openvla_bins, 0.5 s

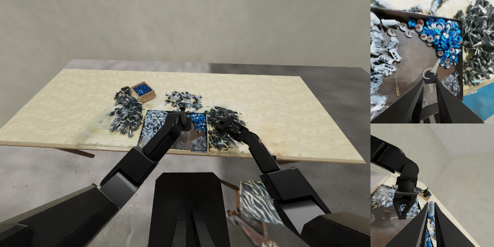R 121 -31 499, -87 -49 -2, 49 -86 -12, 11. L 11 22 616, 33 25 91, 94 -3 -34, 22. Base. Camera 614, 0 -50 -87

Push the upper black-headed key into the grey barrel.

110 126 124 190 126 103 0 127 104 108 136 187 96 0 128 128 128
